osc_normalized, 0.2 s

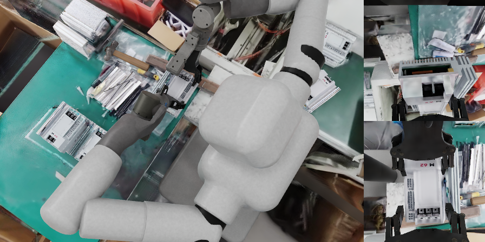R 285 -132 343, -1 48 -88, 100 3 0, 71. L 283 -59 312, 0 -45 -89, 100 3 -1, 67. Camera 71 205 1414, 13 -19 -97, -84 -55 0

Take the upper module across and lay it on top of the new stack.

[0.006, 0.040, 0.000, 0.000, 0.000, 0.000, -1.00, 0.000, 0.000, 0.000, 0.000, 0.000, 0.000, 0.27]
